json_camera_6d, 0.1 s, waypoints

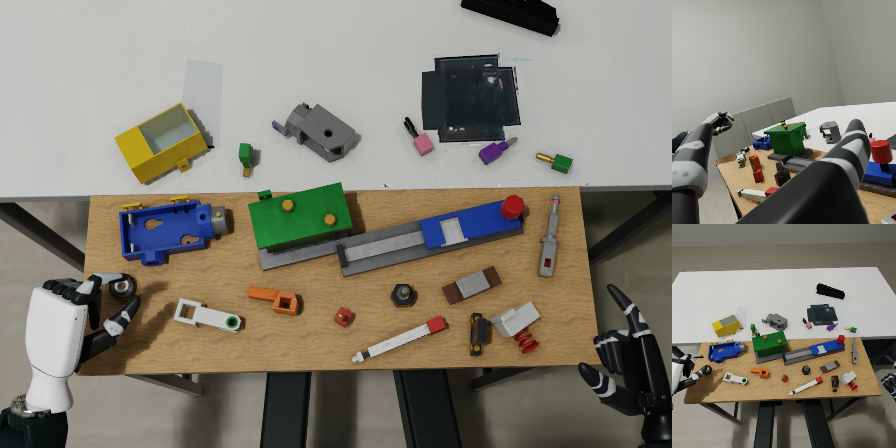R 311 124 855, -80 -59 -15, 45 -73 51, 98, tips 13 37 187, 33 150 185, 7 87 132, -14 98 127, -34 112 121. L -261 81 893, 79 -52 33, -38 -83 -40, 24, tips 11 102 182, 1 135 195, 15 94 146, 37 102 140, 57 114 131. Camera 1017, 0 -29 -96
{"right": {"position": [0.311, 0.124, 0.855], "rotation": [0.409, -0.341, -0.847, 0.446, -0.735, 0.511], "gripper": 0.098, "thumb": [0.013, 0.037, 0.187], "index": [0.033, 0.150, 0.185], "middle": [0.007, 0.087, 0.132], "ring": [-0.014, 0.098, 0.127], "little": [-0.034, 0.112, 0.121]}, "left": {"position": [-0.261, 0.081, 0.893], "rotation": [-0.482, -0.191, 0.855, -0.379, -0.835, -0.400], "gripper": 0.024, "thumb": [0.011, 0.102, 0.182], "index": [0.001, 0.135, 0.195], "middle": [0.015, 0.094, 0.146], "ring": [0.037, 0.102, 0.140], "little": [0.057, 0.114, 0.131]}}

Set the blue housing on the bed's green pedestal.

{"right": {"position": [0.311, 0.124, 0.855], "rotation": [0.409, -0.341, -0.846, 0.446, -0.735, 0.511], "gripper": 0.098, "thumb": [0.013, 0.037, 0.187], "index": [0.033, 0.150, 0.185], "middle": [0.007, 0.087, 0.132], "ring": [-0.014, 0.098, 0.127], "little": [-0.034, 0.112, 0.121]}, "left": {"position": [-0.269, 0.074, 0.902], "rotation": [-0.587, -0.279, 0.760, -0.269, -0.818, -0.508], "gripper": 0.022, "thumb": [0.011, 0.102, 0.182], "index": [0.001, 0.135, 0.195], "middle": [0.015, 0.094, 0.146], "ring": [0.037, 0.102, 0.140], "little": [0.057, 0.114, 0.131]}}
